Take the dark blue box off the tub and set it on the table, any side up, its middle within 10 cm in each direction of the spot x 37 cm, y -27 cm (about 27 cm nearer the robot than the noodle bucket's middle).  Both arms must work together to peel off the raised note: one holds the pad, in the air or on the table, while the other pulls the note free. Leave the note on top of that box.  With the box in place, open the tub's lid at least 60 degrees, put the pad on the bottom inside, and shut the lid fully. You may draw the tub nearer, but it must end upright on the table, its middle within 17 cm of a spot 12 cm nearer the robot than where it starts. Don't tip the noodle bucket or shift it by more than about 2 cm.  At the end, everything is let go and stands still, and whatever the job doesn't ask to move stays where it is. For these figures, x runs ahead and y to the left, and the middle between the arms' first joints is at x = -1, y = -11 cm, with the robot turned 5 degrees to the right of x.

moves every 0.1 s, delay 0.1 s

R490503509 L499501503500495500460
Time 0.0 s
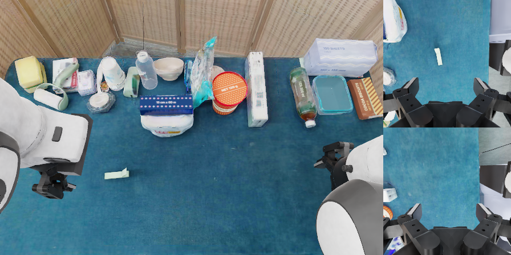C569 R566631268500600501490501400085e554547150 L441631280502600500494500400085e430548162

R479506517 L498503506500491500460
R471509524 L498504508500490500460
R473508524 L499504508500489500460
R477506522 L500503508500489500460
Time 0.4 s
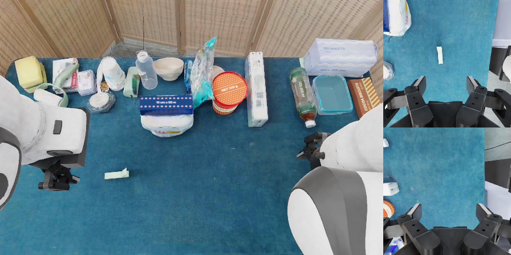C569 R558633273500600501491501400085e555545155 L440632281502600500504500400064e431547163

R476506521 L499503508500489500460
R474507522 L499504508499489501460
R474508522 L498504508499490501463
R475507522500499500500 L499503508500490500473
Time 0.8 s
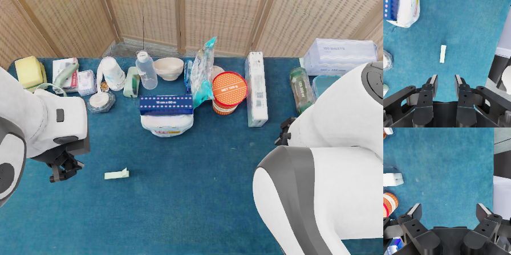C569 R547637283500600501491501400085e555542167 L440633284501600500523499403023e433545167

R475507522 L499503508500489500482
R474507522 L499504507500489500491
R474507522 L499504508500489500500
R475507522 L498504509500489500500
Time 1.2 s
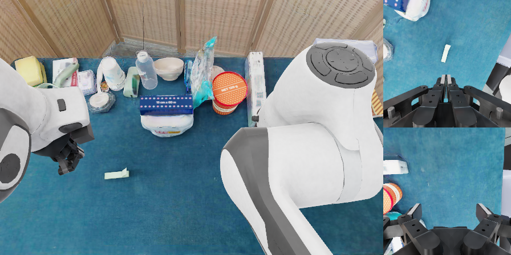C569 R538639290500600501492501400085e554540177 L439634287501600500536499407001e435544169

R475507523 L498503508500490500500
R475507523 L500503508500490500499
R475508523 L499504508500489500499
R476507522 L498504508499489501499
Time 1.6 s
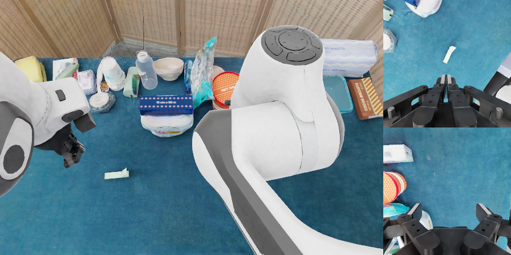C569 R526643300500600501492501400085e553540190 L438636290501600501552500414001e436543173

R476507522 L499504509499489500499
R476507522 L499503508500490500499
R475507523500499499500 L498503508500490500499
R475507523 L498504507500489500499
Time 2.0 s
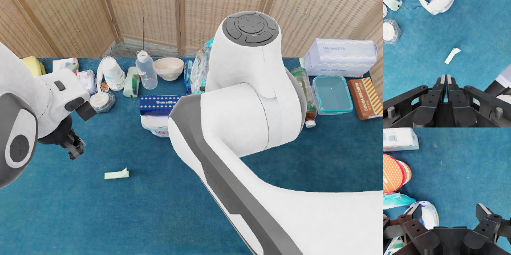C569 R516646308500600501492501400085e552542202 L437637293501600500565499424001e437542177

R475507523 L500504508500489500499
R476508522 L499504508500489500499
R476507522 L499503508500489501499
R476507522 L498503509500490500499
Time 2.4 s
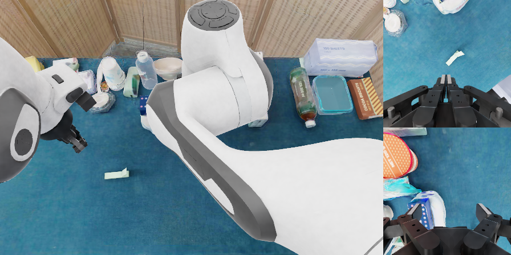C569 R506649316500600501493501400085e550545212 L437639295501600500575500434001e438542180

R475507522 L499504508499490500499
R476507522 L498504508499489500499
R476507522 L499504508500489501499
R486504514 L500502505500494500499
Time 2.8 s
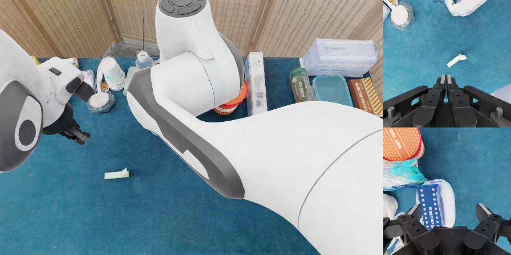C569 R495652326500600501493501400085e547551224 L436640298500600500585500448001e439541184

R488503512 L499502504500495500499
R488503512 L498502505500494500499
R484504514 L499503506500493500499
R490505509 L501502504500496500499
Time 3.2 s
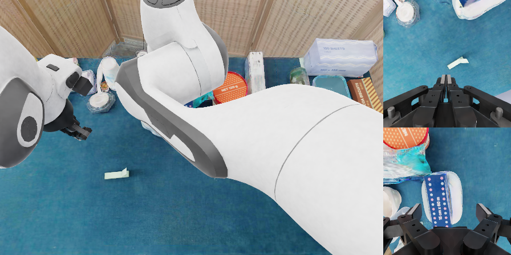C569 R490653330500600501493501400085e545554229 L435641300500600500589500455001e439541186

R495502507499499499500 L500501503500497500499
R495500507 L499501503500497500499
R492502508 L499502503499497500499
R494504507 L500502503500497500499
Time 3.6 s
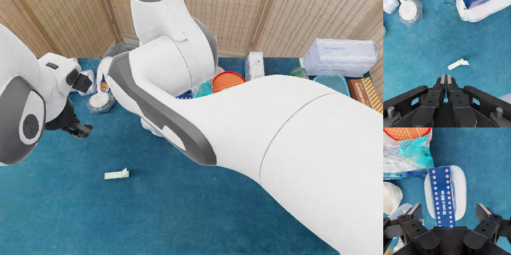C569 R485655334500600500494500400085e543558234 L435641301500600500592500460001e439540187

R496502505 L501501503500497500499
R496500505
R495501505 L500501502500498500499
R496503505 L499501502500497500499
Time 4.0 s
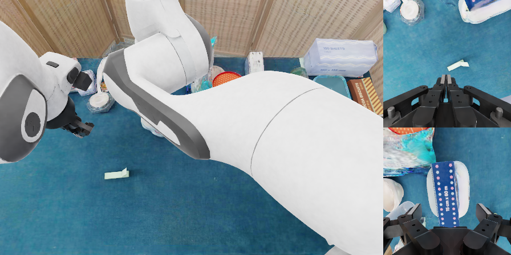C569 R483655336500600500494500400085e542560236 L435642301500600500593500464001e439540188

R498502504 L500501502
R500500502
hold
hold
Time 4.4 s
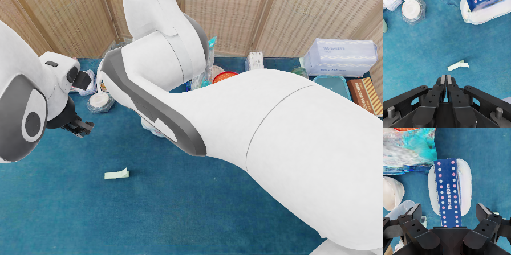C569 R482656337500600500494500400085e541561237 L435642302500600500594500465001e439540188

hold
hold
hold
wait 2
R500514500500497500483
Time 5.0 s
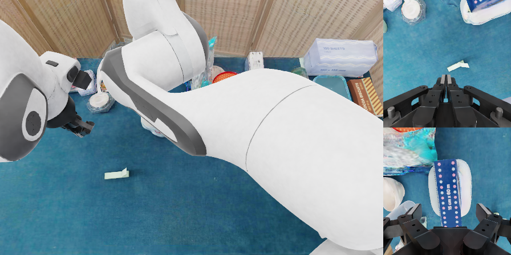C569 R482656337501600500494500400085e541561238 L435642302500600500594500466001e439540189

R499527499500494500483
R499534499500495501486
R499527500501497501495
R500516501501497500500
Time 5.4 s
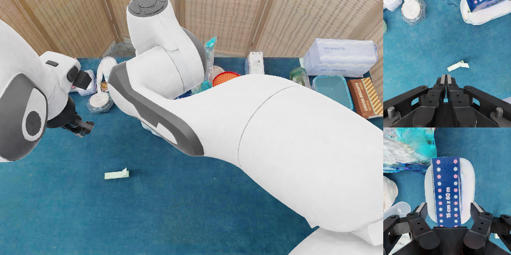C569 R482666336501600500499500400068e540564240 L435642302500600500594500466001e439540189

R500508500
R500509500
R500509501
R500511500
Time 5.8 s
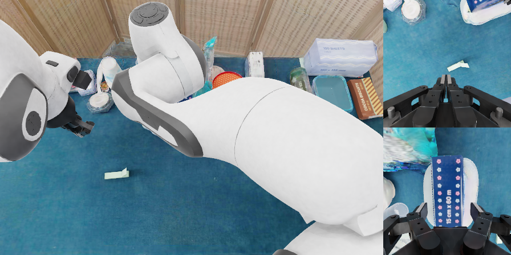C569 R482670336501600500502500400068e540565241 L435642302500600500594500466001e439540189

R499510500
R500508500
R500507500
R500508500
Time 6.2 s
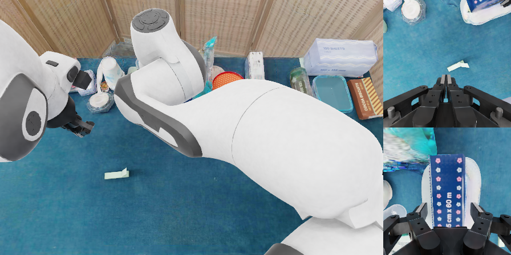C569 R482673336501600500502500400068e540566242 L435642302500600500594500466001e439540189

R500507500
R500503501
hold
R499500500500500500460
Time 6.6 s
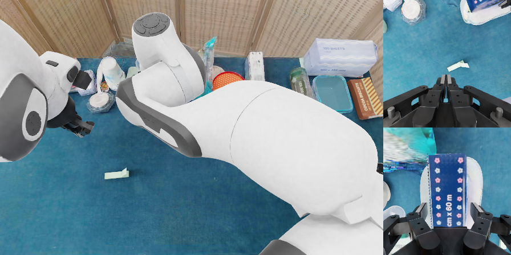C569 R482676336501600500502500400068e540567243 L435642302500600500594500466001e439540189

R500500500500500500460
R500500500500500500460
R500500500500500500460
R500500500500500501460
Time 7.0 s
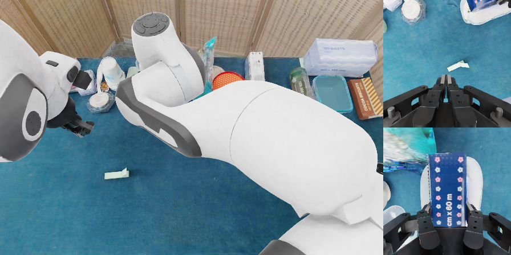C569 R482675336501600500502500400045e540567242 L435642302500600500594500466001e439540189

R500501499500500500460
R500501499500500500460
R501486498500500500460
R503471497
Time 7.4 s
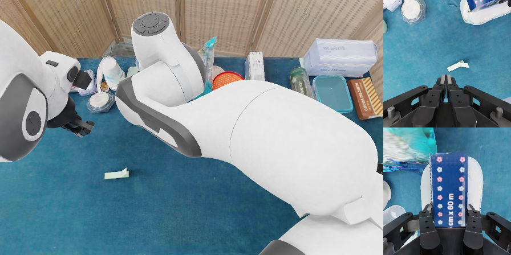C569 R482675336501600500502500400042e540566242 L435642302500600500594500466001e439540189

R502473497
R510488488
R518505482
R526504476500501502490
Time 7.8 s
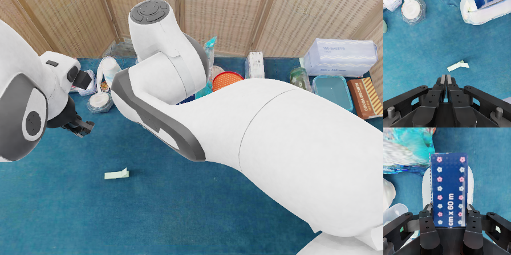C569 R485668334502600500502500400042e541562238 L435642302500600500594500466001e439540189

R525497475
R524500473
R523506474500501501490
R524508476
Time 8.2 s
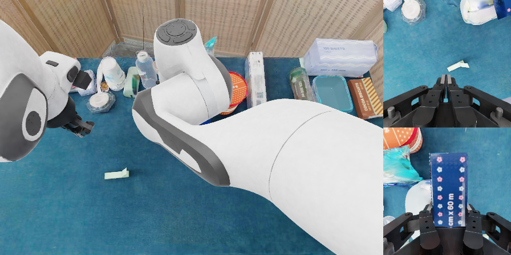C569 R495668324501600500500500400042e546554229 L435642302500600500594500466001e439540189

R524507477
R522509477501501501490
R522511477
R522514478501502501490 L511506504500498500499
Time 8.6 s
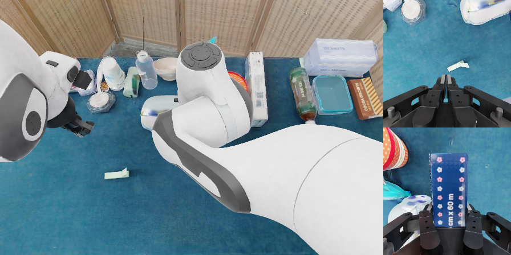C569 R505672314501600500499500400043e549550223 L435642302500600500594500466001e439540189

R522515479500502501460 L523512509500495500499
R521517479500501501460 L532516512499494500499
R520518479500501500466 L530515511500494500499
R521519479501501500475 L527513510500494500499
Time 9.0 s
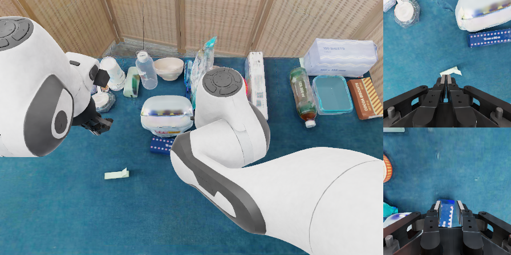C569 R513678307501600499497499400025e550547219 L443646305500600500596500471001e440540194

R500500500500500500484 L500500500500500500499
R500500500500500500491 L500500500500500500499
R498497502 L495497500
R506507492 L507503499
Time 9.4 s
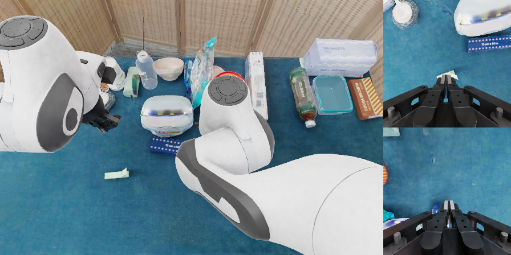C569 R516680304501600500496500400002e551547218 L446648307501600500597499475001e440540197

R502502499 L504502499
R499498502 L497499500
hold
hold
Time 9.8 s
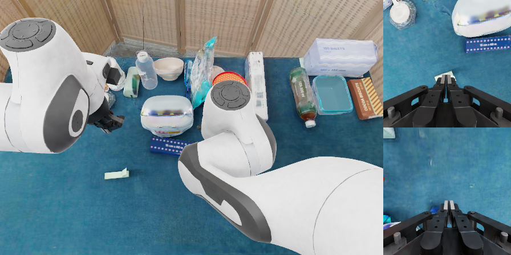C569 R517682303501600499496499400002e551547218 L448649307500600500597500476001e440540197

hold
hold
R495506501501501508540
R490511503502503515540
R489515504503504520540
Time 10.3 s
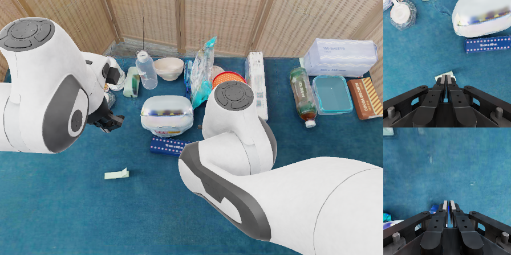C569 R517682303498600500495499400005e551547218 L448649307500600500597500476001e440540197

R489515504502503519540
R486512504502503519540
R486512505503503519534
R488512506503503519526
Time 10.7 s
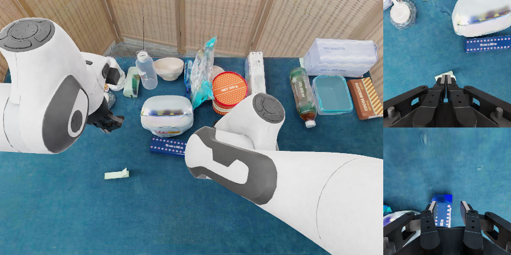C569 R512689305469595503489500401042e556550224 L448649307500600500597500475001e440540197

R488513506503504519518
R487513506503504519509
R487513506504504519500
R487515505502502511500
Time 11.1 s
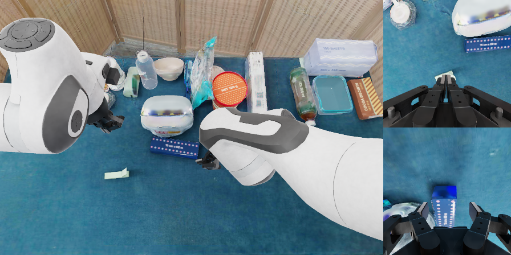C569 R508693306448585508485500401064e564555232 L448649307500600500597500475001e440540197

R489514505501501504500
R486512503
R488509502
R495508503
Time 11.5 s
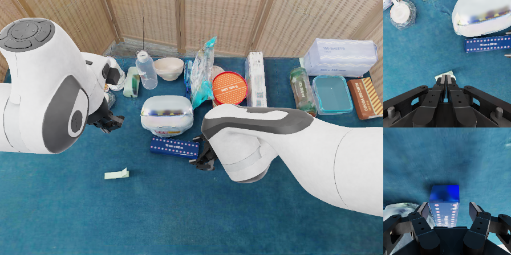C569 R502699307440579510483500401064e570562239 L448649307500600500597500475001e440540197

R497508502
R496506501
R495506501
R495506502
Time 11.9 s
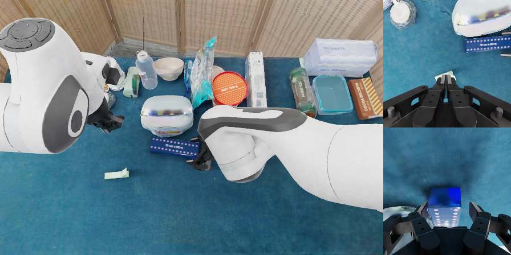C569 R500702308440579510483500401064e571565243 L448649307500600500597500475001e440540197

R496506502
R498504501
hold
R500500501501500500460
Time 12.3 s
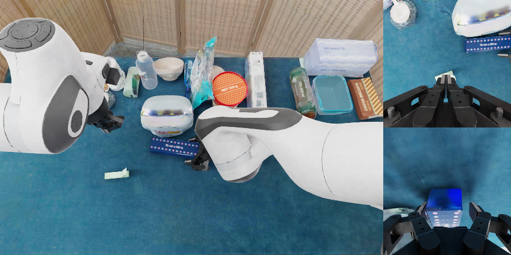C569 R499704308440579510483500401064e571567244 L448649307500600500597500475001e440540197

R500500501501500500460
R500500500500500500460
R500500500500500500460
R500501500500500500460
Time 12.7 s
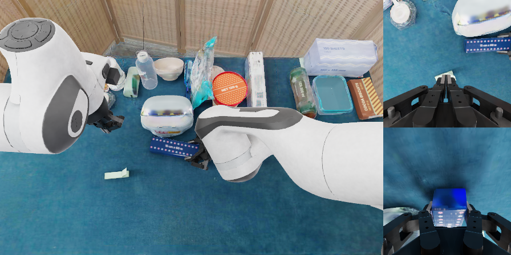C569 R499704308440579511483500401044e571567244 L448649307500600500597500475001e440540197

R500502499500500500460
R500502499500500500460
R500502499500500500460
hold
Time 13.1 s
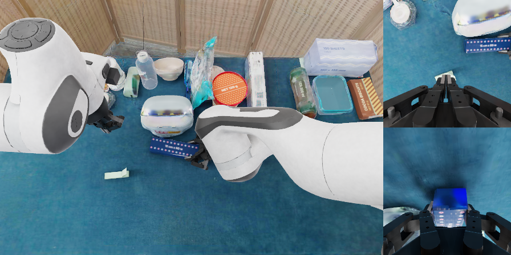C569 R499704308440579511483500401041e571566243 L448649307500600500597500475001e440540197

hold
R503490492
R507479484
R517477480
R524484483500499500490
R529497486499498500490
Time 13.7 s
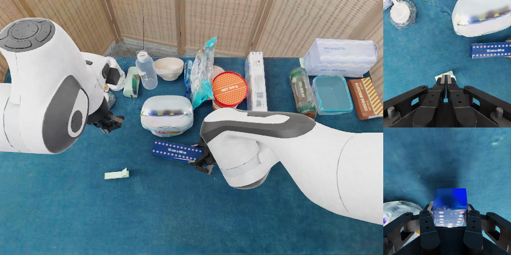C569 R503697303440579511483501401041e571560237 L448649307500600500597500475001e440540197

R531500487
R531498488500498500490
R531497487500497500490
R531499487 L511506504500497500499
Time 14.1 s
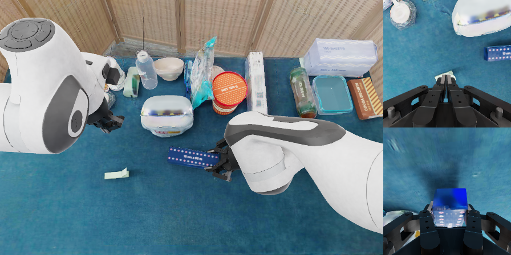C569 R516697298440579509486500401041e573556231 L448649307500600500597500475001e440540198

R532499487500498500490 L523512508500495500499
R531499487500497501490 L531517512500495500499
R531498486 L529516513500494500499
R531498487499498500490 L525513513500494500499
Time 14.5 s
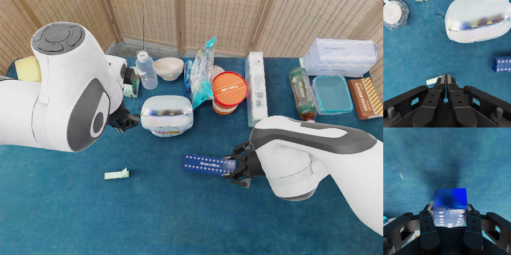C569 R529697293439579507489500401041e575553226 L457653309500600500598500482001e440540203

R531499487500498499490 L527513512500494500499
R528500487500497500490 L529515512500494500499
R528501488 L528516512500494500499
R518508492 L525513511500495500499
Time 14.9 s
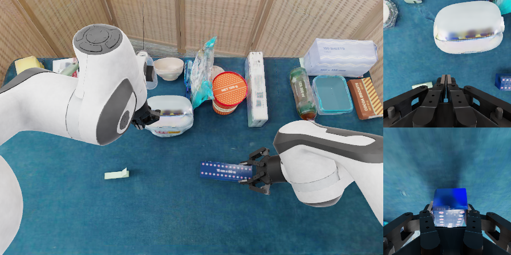C569 R542697288439579506491501400041e577551222 L468659314500600500600500491001e440541212

R507513496 L522511510500496500499
R498515499 L517508508500496500499
R500509501 L509505505
R503502502 L508504505
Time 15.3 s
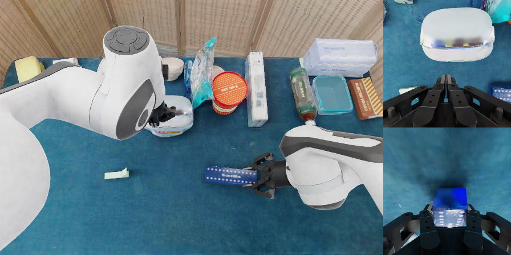C569 R545702286439579505492500400041e581554224 L476663317500600499600500497001e440543219

R501500501 L508504505500498500499
R499501500 L511506505
R500502500 L509505504
R501502500 L507503504501499500499
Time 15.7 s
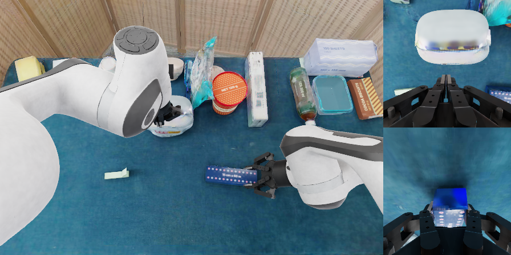C569 R545703287439579505492500400041e582554225 L479665318500600499600500499001e440544222

R501502500 L507503504501498500499
R500502500 L508504504
L507504503500499499499
L503502503
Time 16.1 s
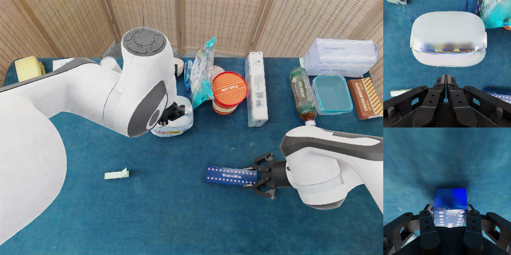C569 R545703287439579505492500400041e582555225 L481666319500600500600500501001e441545224

L501501501
hold
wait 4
R500501501500499500529
R500501501500499500529
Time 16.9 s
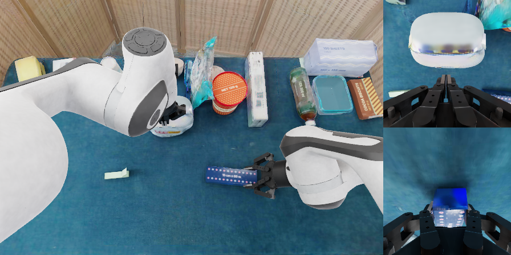C569 R545703287439579505492501400041e582555225 L482666319500600500600500502001e441545225

R501501500499500500529
R501500499499501500521
R500484499500500500513
R499468500500500500505
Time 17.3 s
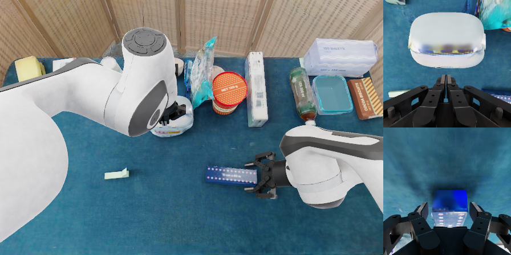C569 R545704287439579505492500400068e581554225 L482666319500600500600500502001e441545225

R499457500
R490466502495505500460
R482477505491510501460
R475486510489513501460
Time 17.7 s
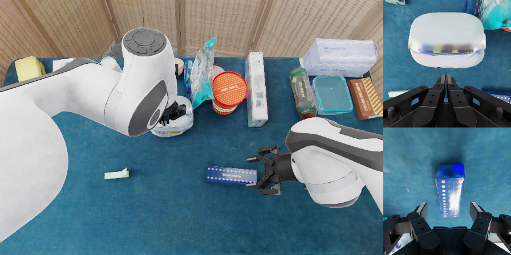C569 R543690288439579504487496401062e572547216 L482666319500600500600500502001e441545225

R474486513489514501460
R474487512488514502460
R475488512488515502460
R475488513488515502469
